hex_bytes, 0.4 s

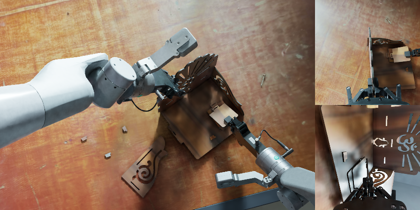R 195 1022 239, -52 42 74, -25 -91 34, 3. L 39 884 309, 50 81 32, 60 -5 -80, 3. Camera 1075, 0 96 27, 100 0 0

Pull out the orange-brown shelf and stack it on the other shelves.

7F17D77F8A3581A7F7A758487EA76A7F77F97FDB0D
